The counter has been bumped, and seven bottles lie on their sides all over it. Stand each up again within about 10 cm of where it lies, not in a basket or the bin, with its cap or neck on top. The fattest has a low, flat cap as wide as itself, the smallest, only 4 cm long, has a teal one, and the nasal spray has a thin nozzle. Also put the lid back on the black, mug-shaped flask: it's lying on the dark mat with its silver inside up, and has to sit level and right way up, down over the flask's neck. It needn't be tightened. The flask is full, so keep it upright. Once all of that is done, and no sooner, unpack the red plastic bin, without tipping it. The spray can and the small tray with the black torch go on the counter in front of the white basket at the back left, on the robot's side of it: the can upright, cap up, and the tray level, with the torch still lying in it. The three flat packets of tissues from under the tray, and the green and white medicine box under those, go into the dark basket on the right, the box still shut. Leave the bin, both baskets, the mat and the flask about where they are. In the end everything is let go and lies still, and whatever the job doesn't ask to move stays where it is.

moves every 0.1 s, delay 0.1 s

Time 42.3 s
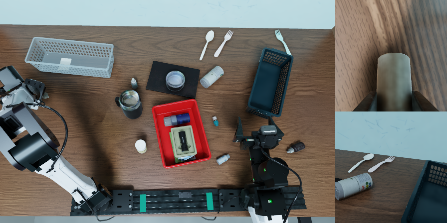C570 R574675314501504600599490500093 L373712350477586545523460589026

L497490503508463455490
L496489504508462456490
L497489503506462455490
L498489503505462454490
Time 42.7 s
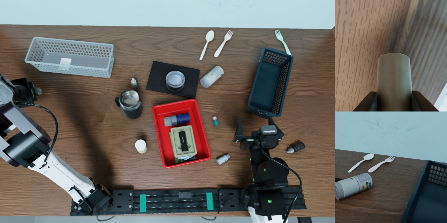C570 R574675314501504600599490500093 L371710348501590543470459586026

L497490503505463456490
L497490503504465457490
L498492502503470462490
L498493502503474467490
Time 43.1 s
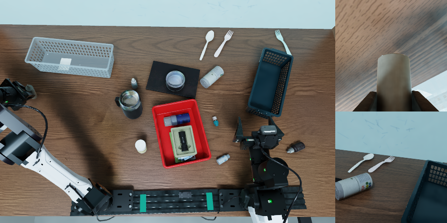C570 R574675314501504600599490500093 L369708347522585548428481566026

L499497501502480474490
L499500500501485480490
L498505501501492489490
L498509502502497496490
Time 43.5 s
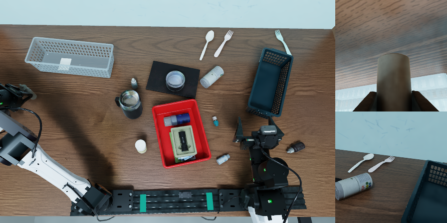C570 R574675314501504600599490500093 L368708347531579554414498551026

L499506502502499498490
L500504501502499498490
L502504500501499497490
L502504500501499497490
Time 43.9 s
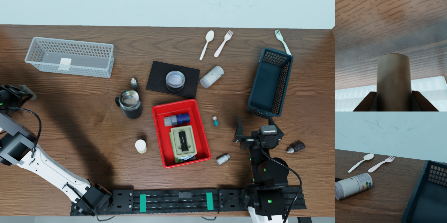C570 R574675314501504600599490500093 L367709347531578554414499550026

L502504499501499497490
L502504499501499497490
L502504499500499497490
L503505498500499497490
L503505498
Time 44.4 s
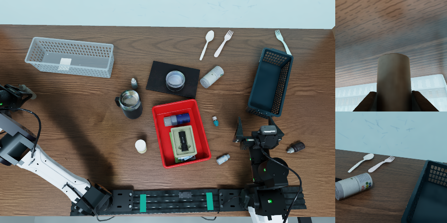C570 R574675314501504600599490500093 L367709347531577555413499550026

L502503499
hold
hold
hold
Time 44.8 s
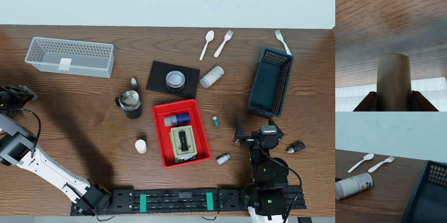C570 R574675314501504600599490500093 L367710347532577555413501550026

L500503499
L500506499
L501508499499500500490
L501508499
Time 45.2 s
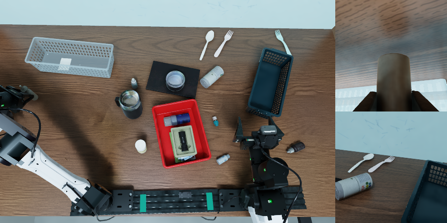C570 R574675314501504600599490500093 L367711347532577556413500549026

L501509499
L501508499
L501509499
L500509499
